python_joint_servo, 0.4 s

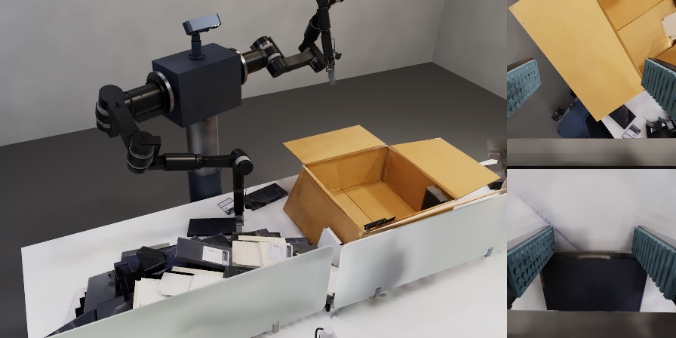R joints -28 83 -72 64 79 18, 326 -70 11, 0 0 -100, 77 -64 1, 68. L joints -54 -3 -110 77 -125 119, 298 492 480, 30 0 -96, 61 -77 19, 84. Camera 1503 -1044 1344, -61 55 -56, 67 75 0
right.servo_j([-0.491, 1.454, -1.252, 1.116, 1.376, 0.307])
right.gripper.move(0.068)
left.servo_j([-0.950, -0.045, -1.926, 1.343, -2.184, 2.068])
left.gripper.move(0.084)

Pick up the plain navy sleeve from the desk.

right.servo_j([-0.504, 1.403, -1.323, 1.099, 1.389, 0.338])
right.gripper.move(0.070)
